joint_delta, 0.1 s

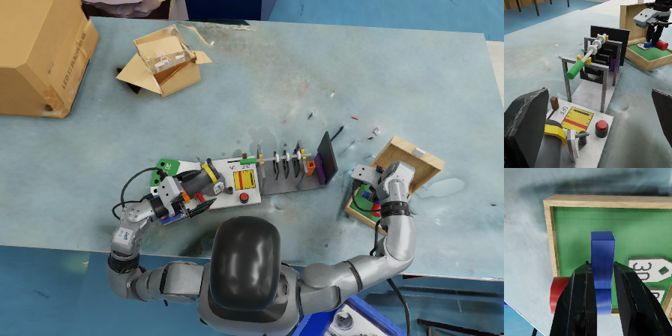R joints -61 -76 50 25 3 28 85, 282 -336 90, 0 2 -100, 89 -46 -1, 16. L joints -2 54 51 -45 -70 60 -43, 224 131 231, 56 -81 -17, -82 -57 0, 77. Camera -30 9 983, 38 1 -92, 8 -100 2

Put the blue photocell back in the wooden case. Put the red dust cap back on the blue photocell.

R496498500510494501494484 L500501500501500499500502
